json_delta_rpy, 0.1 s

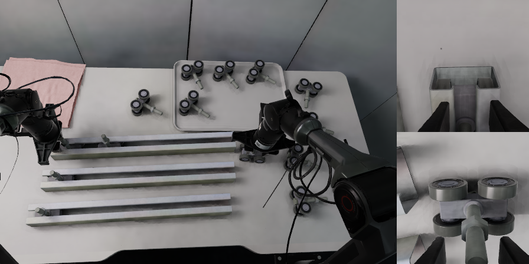R 325 -219 74, 0 -1 -100, -16 -99 1, 39. L 354 335 54, 0 0 -100, 100 5 0, 30. Camera 28 22 843, 42 -9 -90, -3 -100 9

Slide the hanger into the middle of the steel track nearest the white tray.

{"right": {"position": {"x": 2.3, "y": -0.2, "z": 0.6}, "rotation": {"roll": -0.1, "pitch": -1.2, "yaw": 0.2}, "grip": 0.40}, "left": {"position": {"x": -0.4, "y": -0.2, "z": 0.0}, "rotation": {"roll": -0.1, "pitch": 0.0, "yaw": -0.3}}}
